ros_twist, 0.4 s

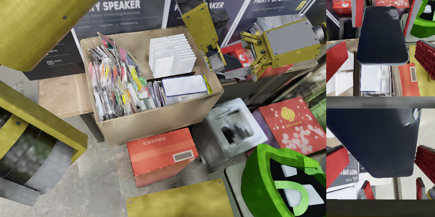R 514 -84 348, 15 84 -52, -97 22 8, 79. L 511 -40 386, 2 -55 -84, -100 -3 0, 81. Camera 223 185 749, 40 -18 -90, -20 -97 11

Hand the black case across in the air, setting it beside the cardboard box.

right_twist: {linear: {x: -0.003, y: 0.018, z: 0.019}, angular: {x: 0.00, y: 0.00, z: 0.00}}
right_gripper: {position: 0.072}
left_twist: {linear: {x: 0.000, y: 0.000, z: 0.000}, angular: {x: 0.00, y: 0.00, z: 0.00}}
left_gripper: {position: 0.083}
